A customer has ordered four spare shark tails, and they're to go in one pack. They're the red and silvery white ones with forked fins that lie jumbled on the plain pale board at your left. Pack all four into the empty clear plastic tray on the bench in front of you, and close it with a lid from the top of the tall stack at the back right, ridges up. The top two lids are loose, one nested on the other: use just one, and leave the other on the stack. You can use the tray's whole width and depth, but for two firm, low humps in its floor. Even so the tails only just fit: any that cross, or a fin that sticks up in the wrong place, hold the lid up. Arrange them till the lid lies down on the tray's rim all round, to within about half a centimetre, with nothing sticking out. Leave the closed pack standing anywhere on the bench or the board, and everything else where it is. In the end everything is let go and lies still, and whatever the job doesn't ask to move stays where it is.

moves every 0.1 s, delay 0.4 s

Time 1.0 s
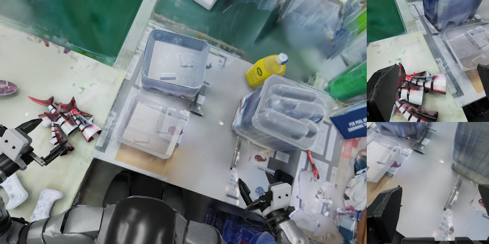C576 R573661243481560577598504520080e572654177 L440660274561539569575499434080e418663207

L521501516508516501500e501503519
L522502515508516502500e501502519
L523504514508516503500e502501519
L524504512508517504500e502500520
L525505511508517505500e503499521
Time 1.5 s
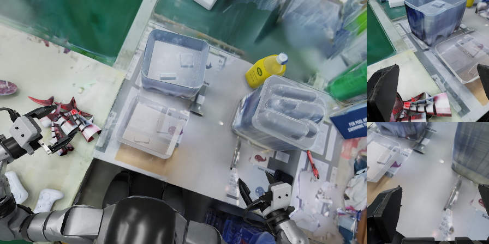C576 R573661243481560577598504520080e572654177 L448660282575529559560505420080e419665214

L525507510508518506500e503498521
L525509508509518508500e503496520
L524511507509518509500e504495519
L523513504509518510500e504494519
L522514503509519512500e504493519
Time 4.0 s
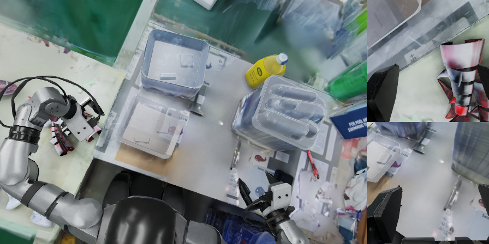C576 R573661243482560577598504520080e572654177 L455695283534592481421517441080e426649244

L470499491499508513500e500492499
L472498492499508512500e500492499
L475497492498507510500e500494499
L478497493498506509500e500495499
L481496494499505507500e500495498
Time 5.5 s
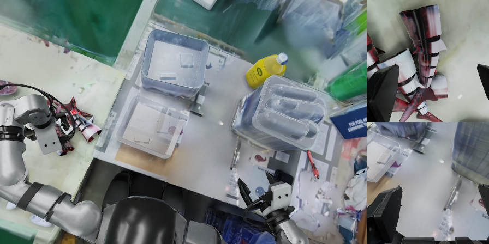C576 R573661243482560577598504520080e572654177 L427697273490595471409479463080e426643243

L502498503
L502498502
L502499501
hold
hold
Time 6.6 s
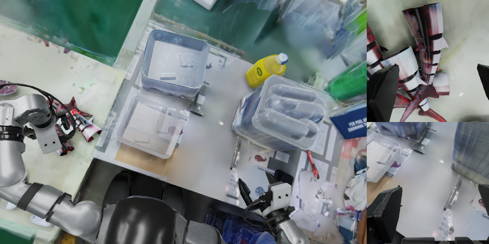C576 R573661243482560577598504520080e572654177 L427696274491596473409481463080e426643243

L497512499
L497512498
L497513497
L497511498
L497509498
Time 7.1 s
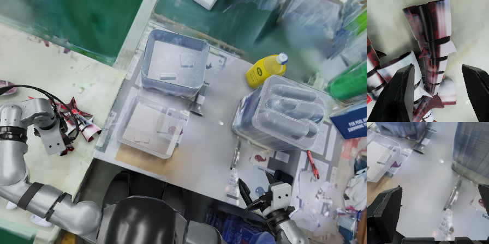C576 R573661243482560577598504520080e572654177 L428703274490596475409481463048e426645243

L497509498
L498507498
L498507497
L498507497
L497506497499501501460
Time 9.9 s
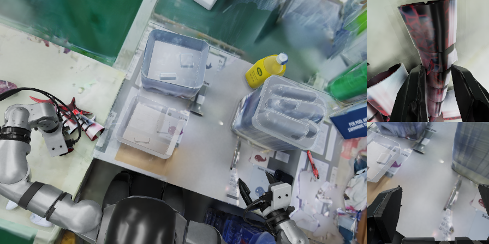C576 R573661243482560577598504520080e572654177 L426709272487596474409478465025e425646243

L541478515516517498490
L539480515517517499490
L538480515518517499490
L537481515518517499490
L536481515518517500490
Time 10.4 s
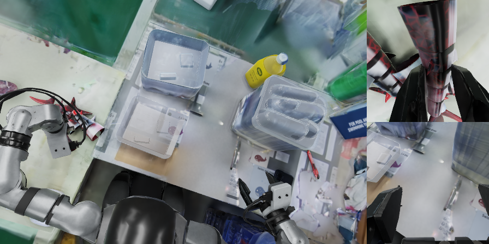C576 R573661243482560577598504520080e572654177 L436699275486598488404483476025e424642240

L535483516518517500490
L535483517518517500490
L534484518518517500490
L534483518518517501490
L533484518518517501490
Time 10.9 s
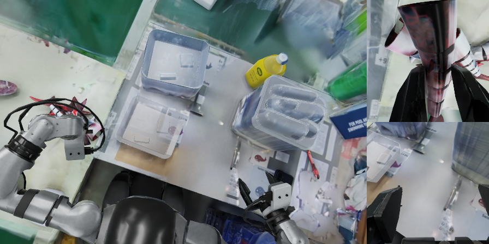C576 R573661243482560577598504520080e572654177 L451692280484598515401485496025e424640239

L533484519518516502490
L533485520518516502490
L533485521518517503490
L532485521518517503490e513495515
L532485521518517504490e515495516
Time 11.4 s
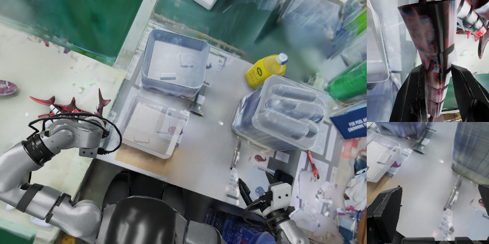C576 R573661243482560577598504520080e572654177 L464688286488591540403480517025e427640244

L531488521516517506490
L531491520514517507490
L530490521513516509490
L529490521513516510490
L527491520512516511490
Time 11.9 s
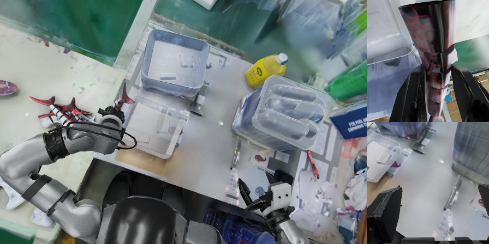C576 R573661243482560578598504520080e572654177 L479685294497579562412468536025e433639251

L525492519511516512490
L524493516508516513490
L522495513507516514490
L519497510505515516490
L517498508504514517490
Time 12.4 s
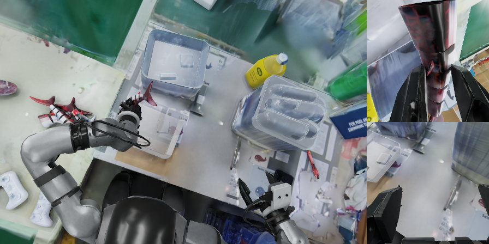C576 R573661243482560578598504520080e572654177 L492685301503569572430450551025e443640259

L514498506502513517490
L512500504501513517490
L510501502500512517490
L508502500499512518490
L506502498498511518490
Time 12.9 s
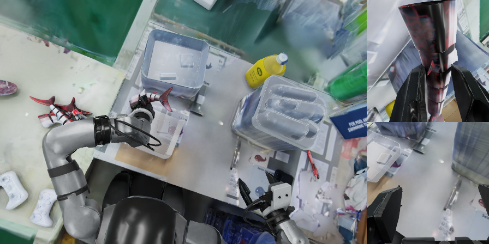C576 R573661243482560578598504520080e572654177 L500688303504568573458435563025e454639263

L505502497497511518490
L503502496497510517490
L502501497498508515490
L501500499499506512490
L500498500500505509490
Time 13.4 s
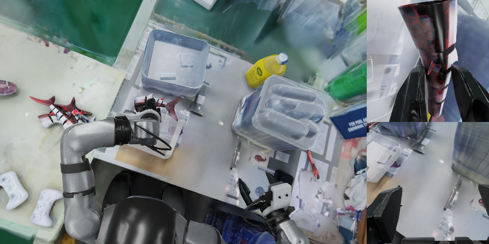C576 R573661243482560578598504520080e572654177 L504694299499574567490433574025e464637264

L500496501500504508490
L501496500500504507490e511488494
L501496500500504507490e512488494
L500498500500503507490
L500498500500502505490
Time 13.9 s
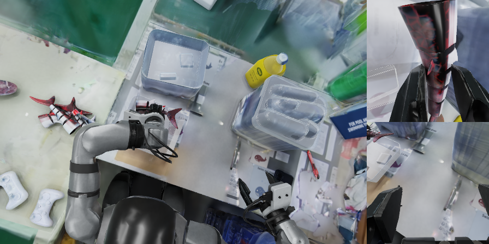C576 R573661243482560578598504520080e572654177 L503698296493578562510438578025e471636263

L501494504502501502490
L500491506503500501490
L501491506503500500490
L501491506504500500490
L501491505504500500490
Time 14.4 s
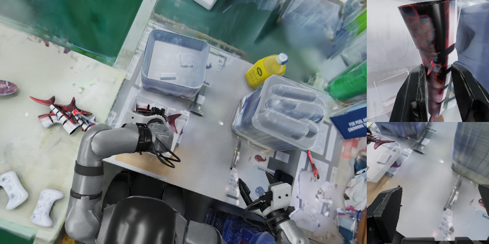C576 R573661243482560578598504520080e572654177 L503699294489580560519443580025e475634262

L500493504
L500496502
hold
hold
hold
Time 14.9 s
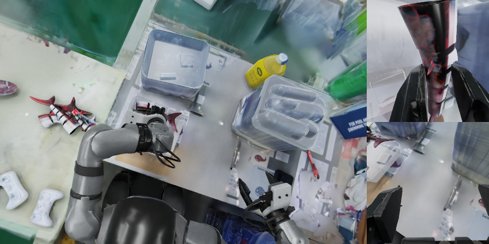C576 R573661243482560578598504520080e572654177 L503698295489578562519440578025e475633262

hold
L500504500505501498490
L500508500510502497490
L500512498512502496490
L501512498513502496490
L501513499513502495490
L500515498512502496490
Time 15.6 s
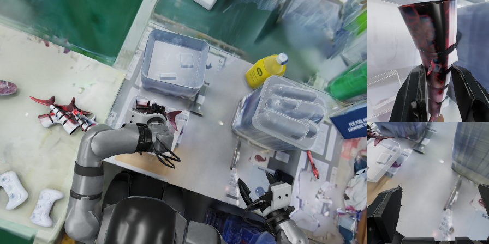C576 R573661243482560578598504520080e572654177 L503698297490573568519435573025e474635262

L500516498507501498490
L501515497
L500513498
L499512499
L500510499
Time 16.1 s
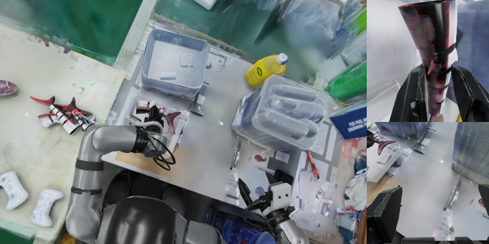C576 R573661243482560578598504520080e572654177 L504704297496560580516421559025e473643264

L501509499
L501509499
L500509499
L500507499
L500505499499501500514
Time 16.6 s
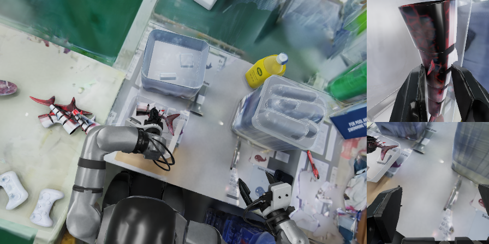C576 R573661243482560578598504520080e572654177 L504708297496560580516421559025e474646265

L501503499499501500511
L500504498499501500509
L500503499
L500503498
L500502498
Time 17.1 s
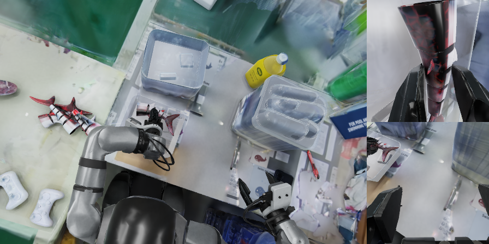C576 R573661243482560578598504520080e572654177 L504710297496560580516421560035e474648265

L500502498
hold
hold
hold
hold
L500492493
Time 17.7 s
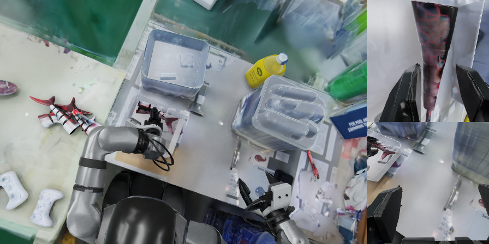C576 R573661243482560578598504520080e572654177 L504710297496560580516421560035e474647265

L499484485
L497472486498497499500
L496463492498495497500
L489469497496489494500
L484480496493485492500
L481488496492482490507
L482489497494481489507
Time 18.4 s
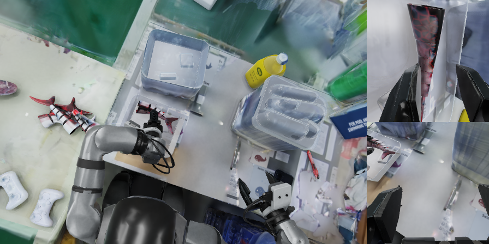C576 R573661243482560578598504520080e572654177 L503701294495559581514420559035e472643265

L483492497494481489506
L483493497495481489500
L483494497495481489505
L484494497495480488500
L484496497496480488505
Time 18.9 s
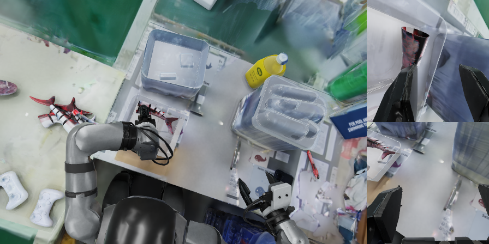C576 R573661243482560578598504520080e572654177 L494695294483566573487425565043e464636264

L484497498496480488500
L484499497496481489500
L484500497496481489500
L485501496496480489506
L485503496496480489506
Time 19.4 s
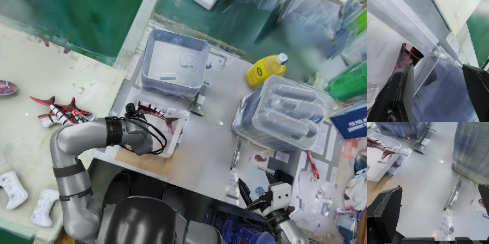C576 R573661243482560578598504520080e572654177 L486693294474574562456433560051e457635262

L485504495496480488506
L485504496496480488500
L486503495496480489500e487497493
L488503495497480489500e489496493
L488503495497480488505
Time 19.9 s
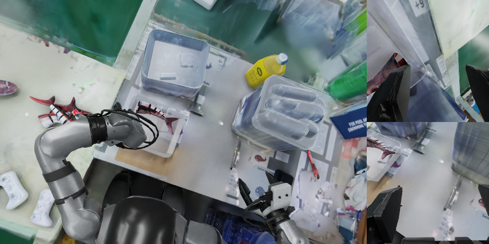C576 R573661243482560578598504520080e572654177 L478693293469581550430445545058e449634260

L488504495497480488505
L489503495497480488506
L489504494496480489500
L489503494497480489500
L489503494497480489500
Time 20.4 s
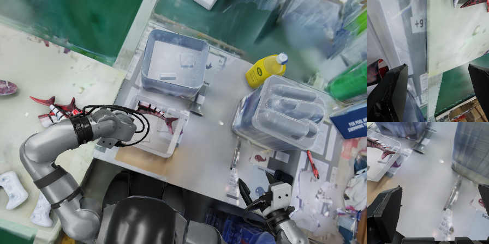C576 R573661243482560578598504520080e572654177 L471694293468587538412458522064e442635257

L490502493497479489500
L491502493497479489500
L492502492497479489500
L492502492497480489500
L493501491497480490500
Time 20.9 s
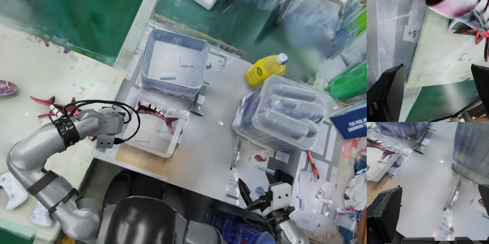C576 R573661243482560578598504520080e572654177 L464695291472593525404472494067e436636253

L494500491498479490500
L495500491498479490500
L495500490498479490500
L496499490498480491500
L498498491499483492500
